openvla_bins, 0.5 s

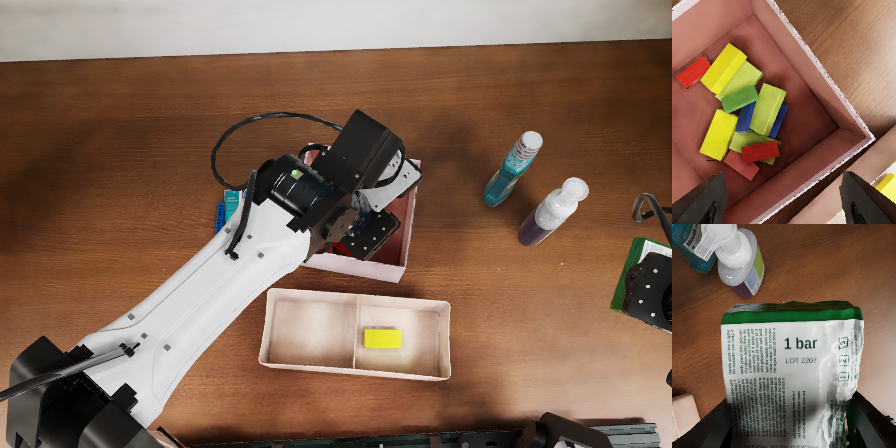R 353 68 530, 18 -7 98, 92 36 -15, 49. L 43 -7 665, 30 7 95, 68 68 -27, 56. Camera 794, -1 -37 -93

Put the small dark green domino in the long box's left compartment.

128 128 128 128 128 128 96 128 125 129 128 128 127 151
